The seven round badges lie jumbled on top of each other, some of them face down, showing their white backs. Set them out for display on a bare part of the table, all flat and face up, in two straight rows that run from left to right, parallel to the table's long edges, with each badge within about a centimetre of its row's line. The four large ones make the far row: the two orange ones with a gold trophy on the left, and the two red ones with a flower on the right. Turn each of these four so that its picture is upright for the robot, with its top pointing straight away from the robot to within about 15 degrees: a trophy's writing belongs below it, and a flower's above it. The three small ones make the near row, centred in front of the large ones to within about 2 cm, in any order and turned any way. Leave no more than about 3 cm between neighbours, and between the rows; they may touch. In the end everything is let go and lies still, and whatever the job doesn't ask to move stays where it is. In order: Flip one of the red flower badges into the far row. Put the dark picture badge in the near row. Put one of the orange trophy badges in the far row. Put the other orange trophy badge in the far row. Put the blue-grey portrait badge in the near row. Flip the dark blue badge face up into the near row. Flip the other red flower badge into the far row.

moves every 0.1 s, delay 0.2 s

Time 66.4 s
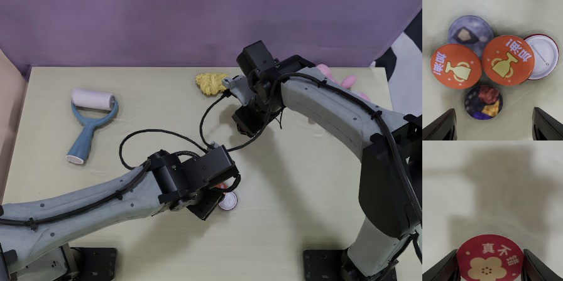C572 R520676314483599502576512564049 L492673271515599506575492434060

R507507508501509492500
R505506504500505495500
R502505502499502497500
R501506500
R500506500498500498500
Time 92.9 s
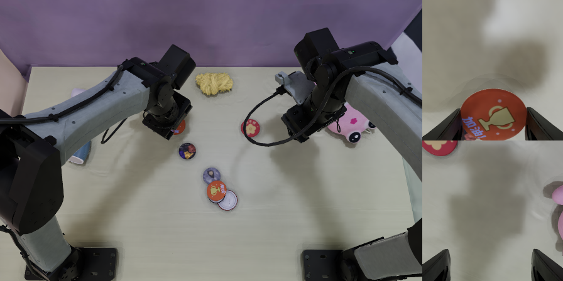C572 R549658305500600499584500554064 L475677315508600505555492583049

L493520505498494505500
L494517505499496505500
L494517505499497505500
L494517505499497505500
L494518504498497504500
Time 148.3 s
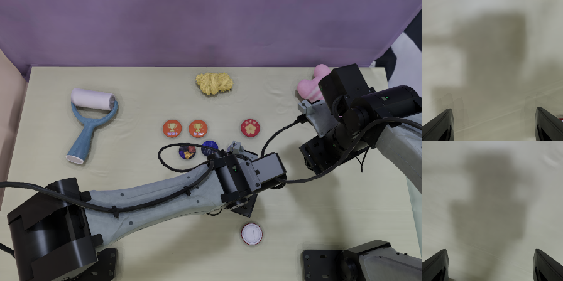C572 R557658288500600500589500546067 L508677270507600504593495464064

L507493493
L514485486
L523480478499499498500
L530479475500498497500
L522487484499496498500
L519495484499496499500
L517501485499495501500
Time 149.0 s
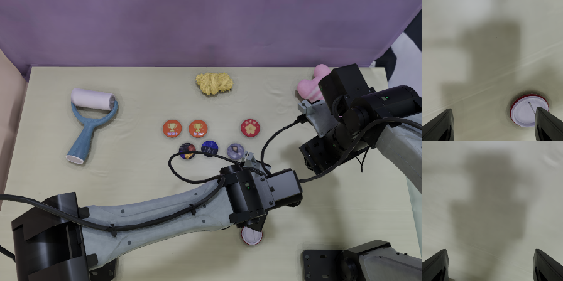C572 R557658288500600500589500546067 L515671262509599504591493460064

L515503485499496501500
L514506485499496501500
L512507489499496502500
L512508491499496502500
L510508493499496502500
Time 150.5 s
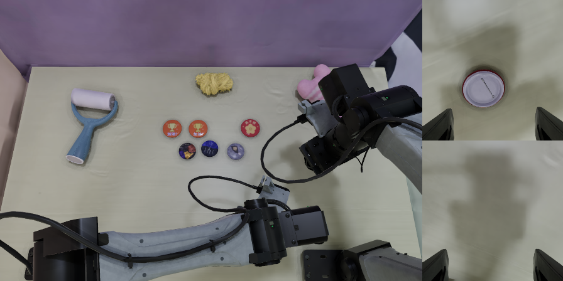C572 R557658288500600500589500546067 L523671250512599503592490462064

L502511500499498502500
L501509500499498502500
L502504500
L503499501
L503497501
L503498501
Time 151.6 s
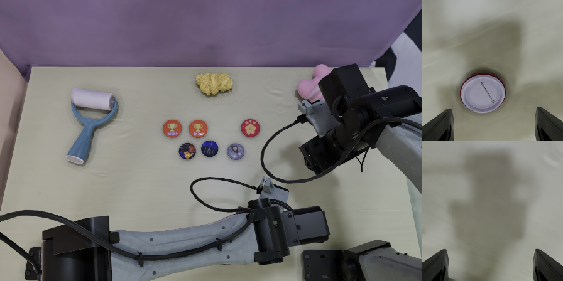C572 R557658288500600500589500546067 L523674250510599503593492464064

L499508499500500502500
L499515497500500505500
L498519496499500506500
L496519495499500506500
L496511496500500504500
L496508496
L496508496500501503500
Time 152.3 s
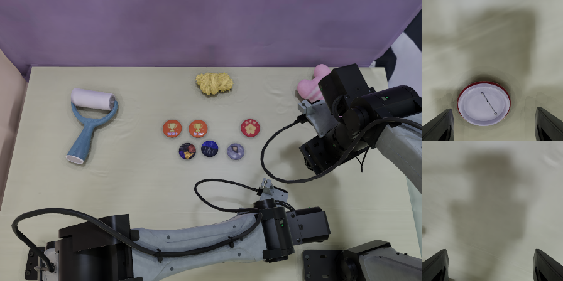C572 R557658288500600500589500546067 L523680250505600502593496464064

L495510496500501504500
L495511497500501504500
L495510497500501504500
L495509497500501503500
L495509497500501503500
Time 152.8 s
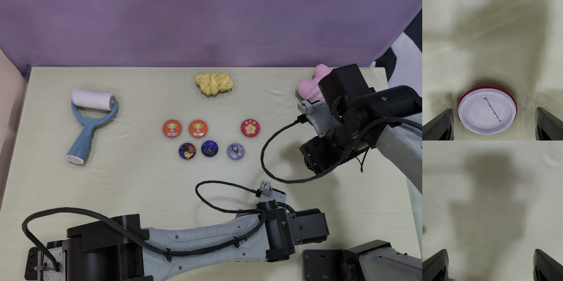C572 R557658288500600500589500546067 L522683249502600501593499464064

L496506497
L496505497
L497503497
L497502497
L497502497
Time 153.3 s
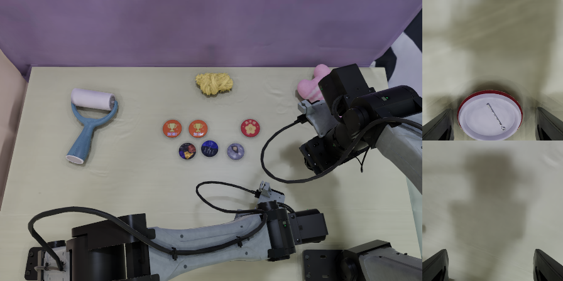C572 R557658288500600500589500546067 L522685249500600501593500464064

L497502497
L497502498
L497502499
L497502500
L497502500
L497502500
L497502500
L497502500
L497502500
L497502501
L497502500
L498501501
hold
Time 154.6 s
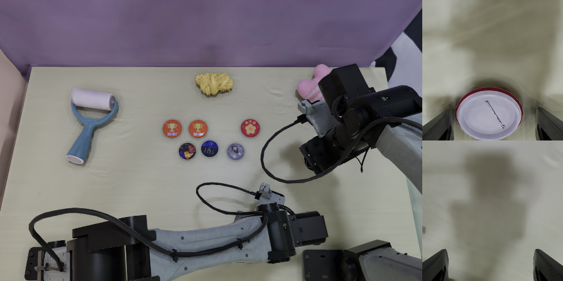C572 R557658288500600500589500546067 L521685248499600501593501464064

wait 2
L500500501500500500495
L500500501500500500495
L500500501500500500490
L500500501500500500490
L500500501500500500490
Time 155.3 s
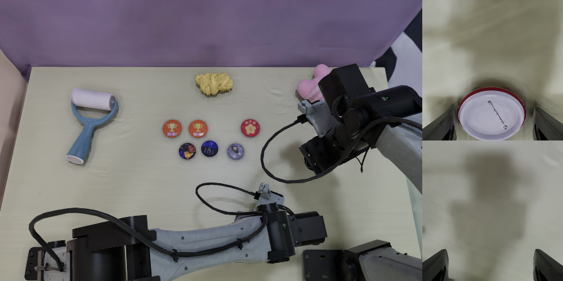C572 R557658288500600500589500546067 L521685248499600501593501464059

L500500501500499500490
L500500501500499500491
L500500501500500500492
L500500501500500500495
L501500500500500500495
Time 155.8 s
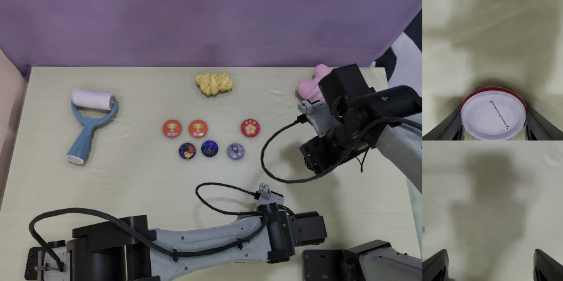C572 R557658288500600500589500546067 L521685248499600501593501464049

R494498499500495506512 L503493500501500498505
R489496497500491513512 L505486501501500496500
R483494495501488518506 L507477501501500493500
R478491493502486522500 L509468502502500491500
R475489492504485524500 L506461503501498484500
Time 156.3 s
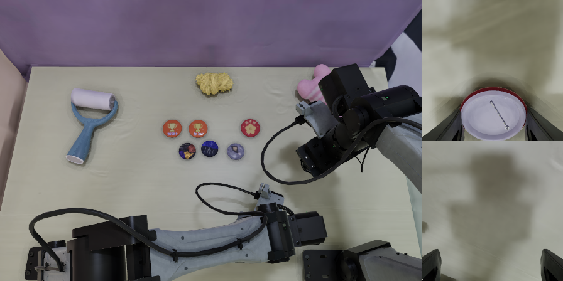C572 R555658287495600499586505550079 L521685248499600501593501464049

R472489490504485524500 L503458504501496477500
R470490486504485524500 L496457506499495474500
R469490485504485525500 L489459508497494474500
R468489484504486525500 L484461513496494475500
R468488484505486525500 L481462514495495475500
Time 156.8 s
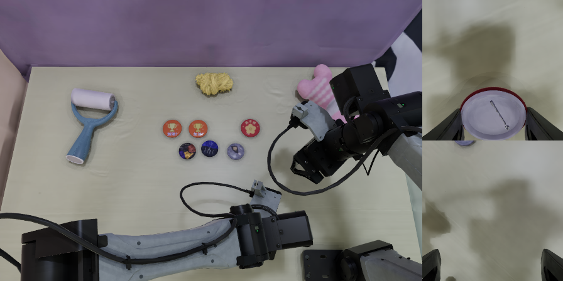C572 R546653286470595502572522566079 L521676250522598504592481465049

R468488484506486525500 L480463514494496475500
R468487484506486525500 L479464514493497474500
R469488484506487525500 L480466514493498474500
R469488483507487525500 L480467512493500474500
R470488481507487525500 L482469510493501474500
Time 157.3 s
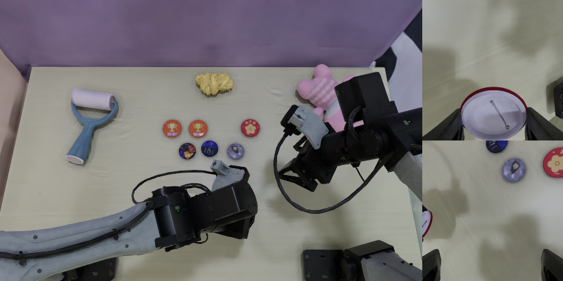C572 R535649284445583504553532578079 L513665259552585505584450477049

R471487481507487525500 L483469509494502474500
R472488481508487525500 L484470507493503474500
R473489482508488525500 L485471506493504473500
R475490481507489524500 L486472504493505473500
R477490480506489524500 L487473502492505473500
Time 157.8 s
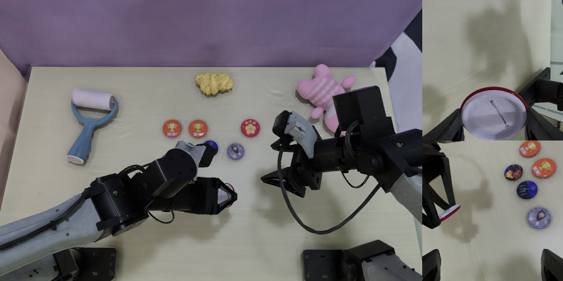C572 R525645282423564506532530590079 L505656269577564506564424486049

R479492480505490523500 L488473500491506474500
R480493480505491523500 L489473499490506474500
R483495480503492522500 L491474497490507474500
R486498479500493519500 L493478495489507477500
R491502480495494513500 L494490491488507485500
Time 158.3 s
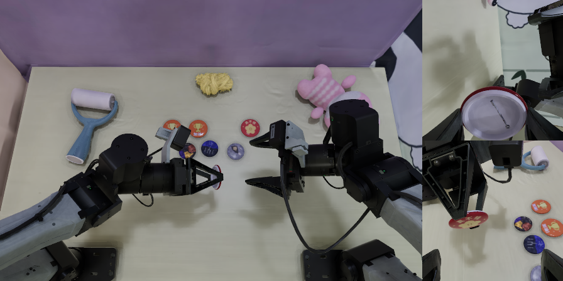C572 R515640282407537509514513598079 L500647277595532506532406489049

R493505482495495511500 L497492491488507487500
R494505486497495511500 L500489492490507487500
R494509486496496510500 L500490494490506488500
R497513486492496506500 L499494494491505492500
R497512487493497507500 L499497494492504496500
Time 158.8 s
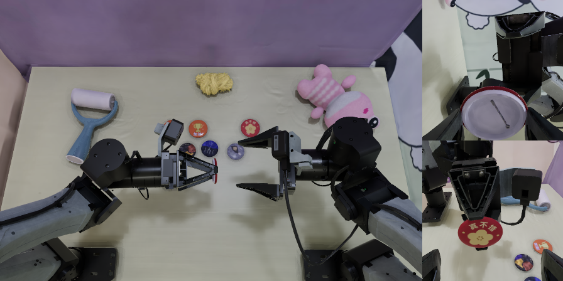C572 R510637280401515507507500600079 L500641278600507501507400495049

R495510490497497509500 L498498494495504498500
R495513490496497509500 L498496495498503498500
R498517490491498504500 L498496495499503498500
R501516492489499500500 L498496495500503499500
R502510493491499498500 L499497496
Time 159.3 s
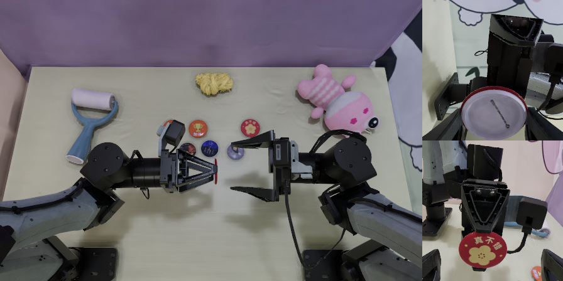C572 R507636279400499504504492600079 L500641277600503500503400502049

R502507494494499499500 L499497497
R502506494496499499500 L499497498
R502505494 L499497499
R502506494 L500498500
R502503496
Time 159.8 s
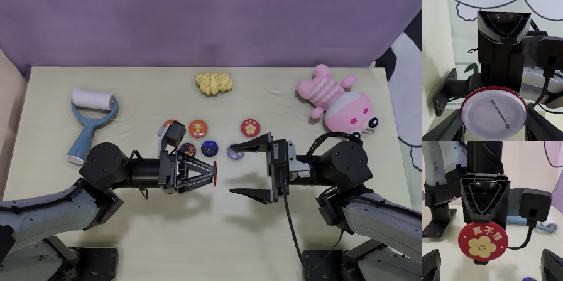C572 R507638278400500503503499600079 L500641276600502497502400503049

R501501497
R501500498
hold
hold
hold
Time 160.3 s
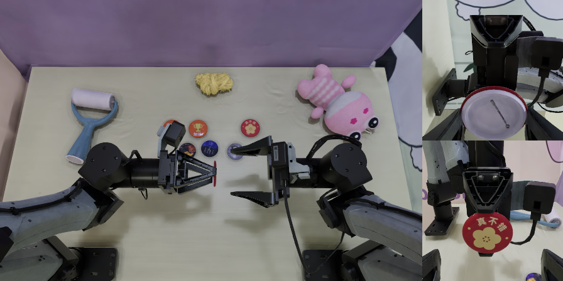C572 R507640277400501503503501600079 L500640276600502497502400503049

hold
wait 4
R493500500
R487501500
R486501501
R487502505
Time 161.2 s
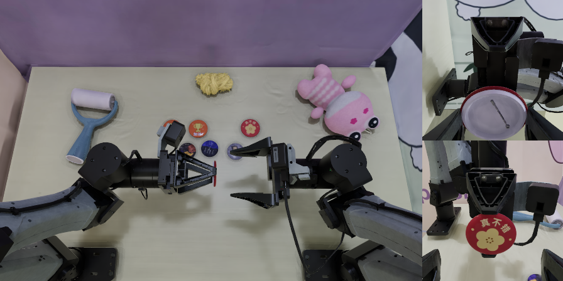C572 R506639275400500501501501600079 L500640276600502497502400503049

R487501508500504500500
R486500509500504500500
R487498510501504501500
R487497511501504501500
R487496511501504501500
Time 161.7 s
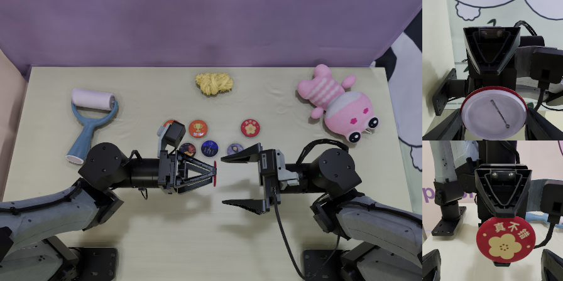C572 R502641273400501499499502600079 L500640276600502497502400502049

R486495512501503501500
R488494512501503501500
R491494512501503501500
R493495510502503501500
R494495510501503501500
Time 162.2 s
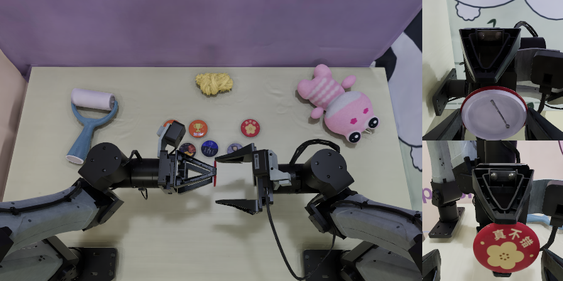C572 R500641273400501500500502600079 L500640276600502497502400502049

R494495510
R494495509
R495497507
R497499505
R499499503
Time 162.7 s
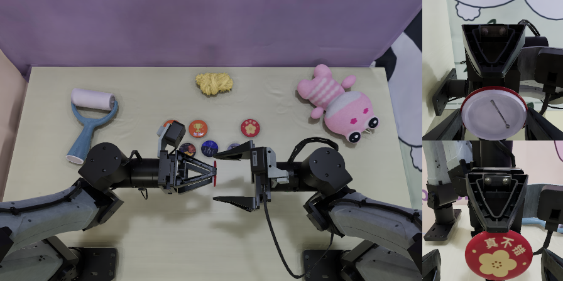C572 R499640275400501501501501600079 L500640276600502497502400502049

R500498501
hold
hold
R500499500501500500495
R500499500501500500495
R500499500501500500490
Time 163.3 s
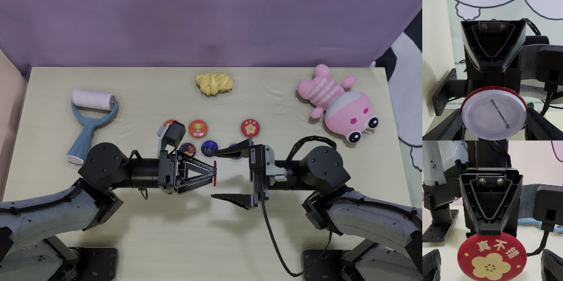C572 R498640276400501503503501600078 L500640276600502497502400502049

R500499500501500500490
R500499500501499500490
R500499500501500500490
R500500499500500500490
R501500499500500500490
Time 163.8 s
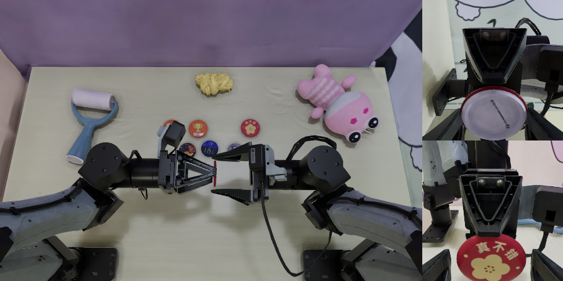C572 R498640276400501503503501600061 L500640276600502497502400502049

R501500499500500500490
R501500499500499500490
R501500499500499500491
R501500499500499500495
R501500499500500500495
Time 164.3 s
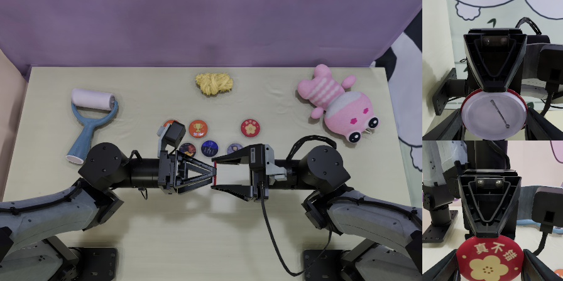C572 R498640276400501503503501600049 L500640276600502497502400502049

R501500500500500500495 L500499500500500499525
R501500500500500500505 L500499500500500499525
L500500500500500500514
hold
hold
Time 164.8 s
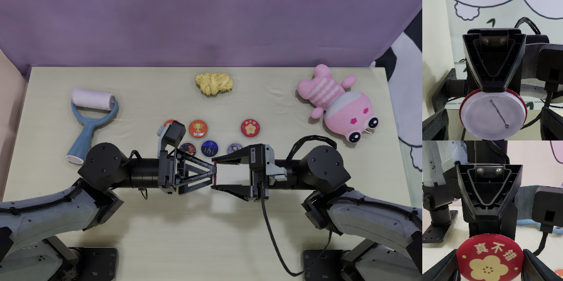C572 R498640276400501503503501600049 L500640276600502497502400502073

hold
R505501499 L493500500
R510501499 L486500500
R513505502495500493500 L479502500499500508500
R514511505488501486500 L475508497498501517500
R511506510490501485500 L472502497505503519500
R505497518495501487500 L473491503513505517500
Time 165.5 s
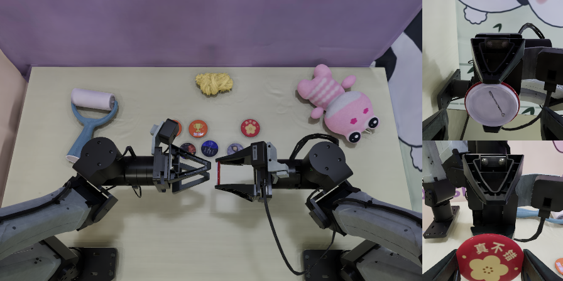C572 R501643276400508503504510599049 L495643277599511499511401510073

R502500524496502487500 L471491507516506516500
R502505527496503486500 L469495508517507517500
R501510531496505485500 L468498511517507518500
R501517535494506483500 L468500514518508518500
R500520536493508482500 L466505517517507520500
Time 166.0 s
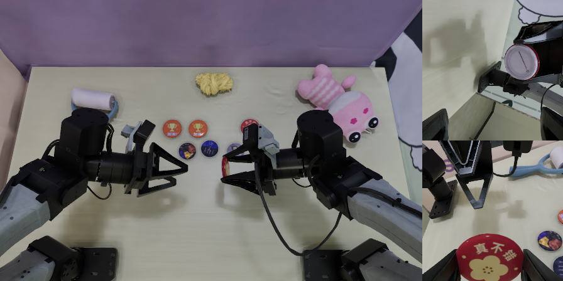C572 R504648281405533500510530595049 L481646277590543495543412517073

R500521538493509481500 L464512518514506522500
R501522537493510480500 L463514518512506524500
R501523536493511480500 L462515518511505525500
R501524534492512480500 L462516517509505526500
R500524532491513479500 L461517515507504527500
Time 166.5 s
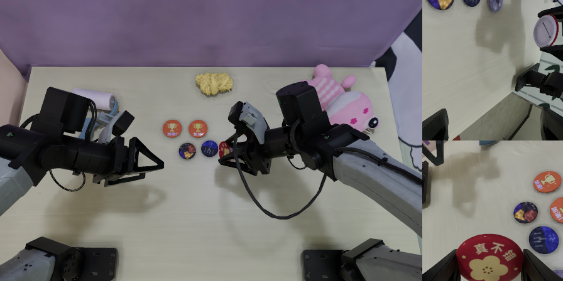C572 R504655292417556500528541587049 L467648281574567494567426507073

R501524531491514479500 L461517514505503528500
R499524529491514479500 L461516513504503529500
R499524526491515478500 L461515513503502529500
R499525525491516478500 L462515512502501530500
R500524524492517478500 L463514510501501530500
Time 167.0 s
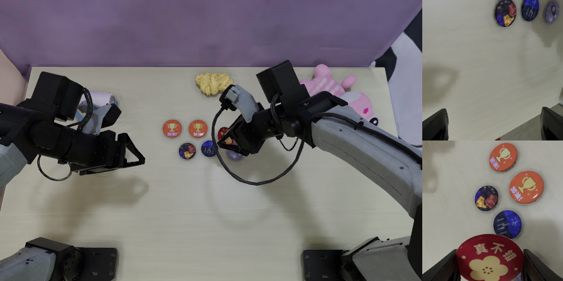C572 R505662302435576502551541575049 L454652286548587497588452500073

R500524523493518478500 L464513509500500530500
R501523522494519478500 L466511508500501530500
R501523521495519478500 L468510508500500530500
R502522520496519478500 L476507506501500522500
R502522519497520477500 L484504504501499514500
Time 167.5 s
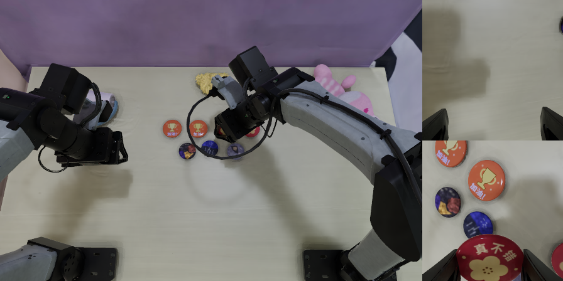C572 R505669309458591502574533559049 L442657289516599498599484498073

R502522517498520477500 L490501502500499508500
R502521517499520477500 L495501500499499505500
R503523515500518481500 L497501500499499504500
R504524515502515484500 L498501500499499503500
R504520511502511488500
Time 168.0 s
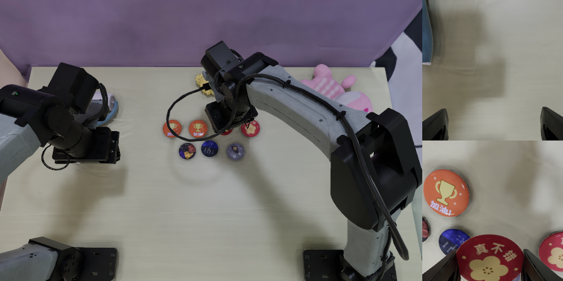C572 R505674314484599501591514540049 L437658290503600500600497497073

R504519506500507491500
R502517503500504494500
R502518501499502495500
R502518499498501495500
R502519498498501494500
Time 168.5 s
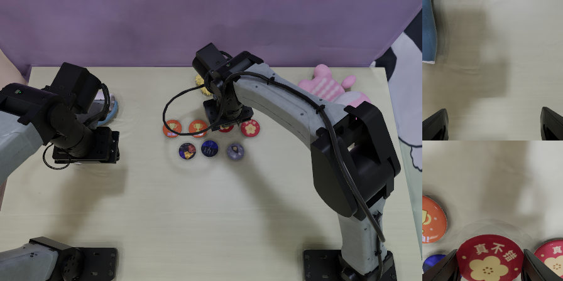C572 R506679317494600503595505530049 L437658290500600499600500498073

R502520498498501494500
R501519499498501495500
R501516500499501496500
R500513500499500496500
R500510500499500496500
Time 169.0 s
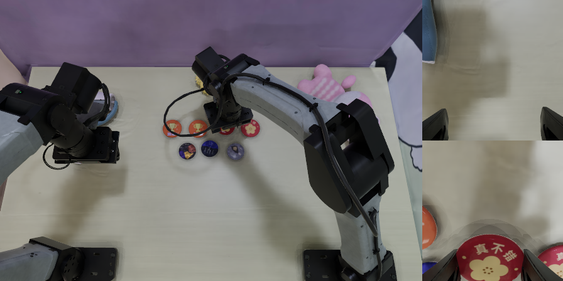C572 R507682316496600500595503530049 L437658290500600499600500498073

R500510500500500497500
R500511501500500497500
R501511500500500497500
R500510499500500497500
R500506500
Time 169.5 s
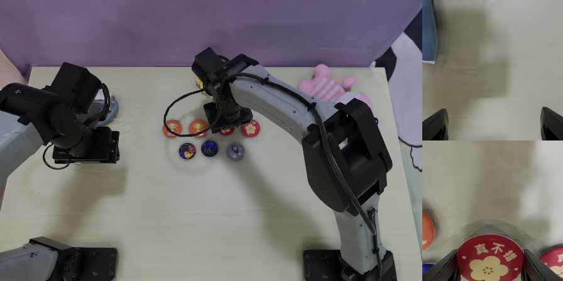C572 R507683316497600500595503530049 L437658290500600499600500498073

R499502501
hold
hold
hold
hold
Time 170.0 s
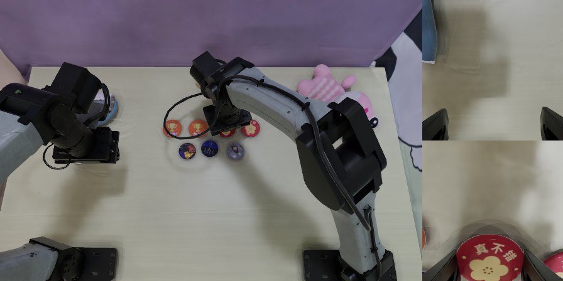C572 R507685316500600499596500530049 L437658290500600499600500498073

hold
hold
R500500500500500500516
R500500500500500500516
R500499500500500500509
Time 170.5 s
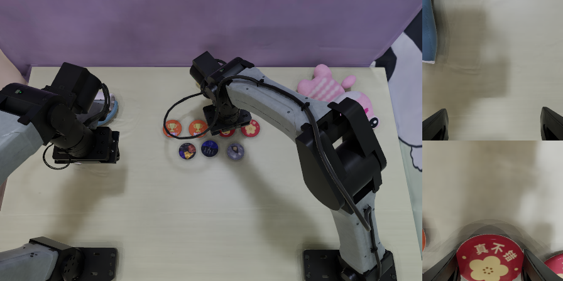C572 R507685316500600500596500530052 L437658290500600499600500498073

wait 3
R499494501501500501500
R498487503502500502500
R497480504504500504500
R496473505505500505500
R506465502504500504500
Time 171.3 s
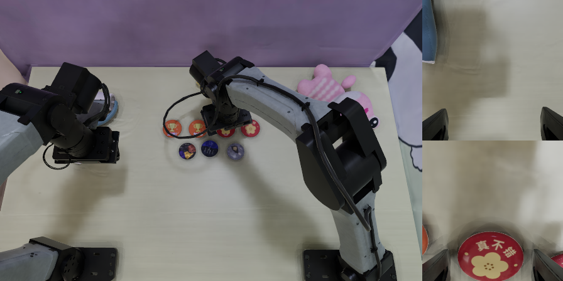C572 R507685316499600500596501530064 L437658290500600499600500498073

R516456501504500503500
R527454498503500503500
R536458496
R541468493
R544475489498499499500
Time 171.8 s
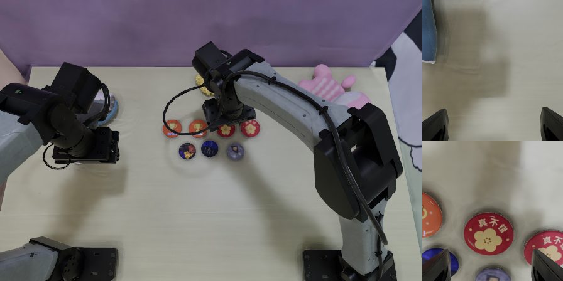C572 R509675317497600504595502530064 L437658290500600499600500498073

R545477486
R544478486
R545476486
R545476484499498500500
R543479484
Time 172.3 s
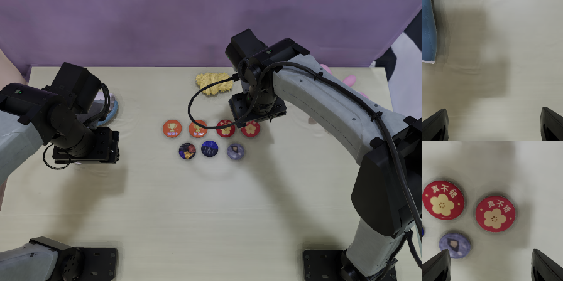C572 R524666315498600503596501528064 L437658290500600499600500498073

R543480484
R544480483498498500500
R538483484498498500500
R534484485
R531487484498497500500
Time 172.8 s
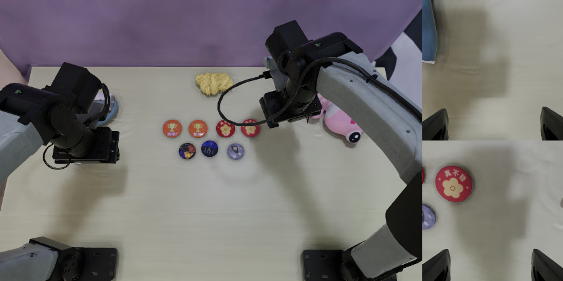C572 R539659311499600502596501528064 L437658290500600499600500498073

R530487484498498500500
R524489486
R520491486
R518492486498498500500
R517493487
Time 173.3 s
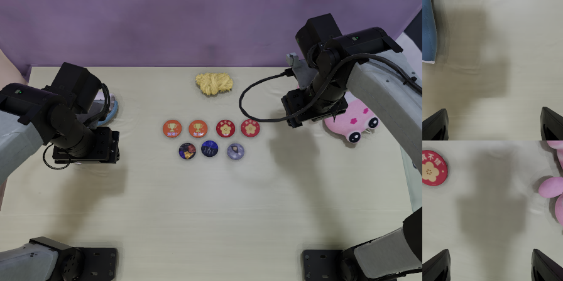C572 R549654310499600502596500528064 L437658290500600499600500498073

R516493488
R515492489
R514491489
R514492489
R512493489
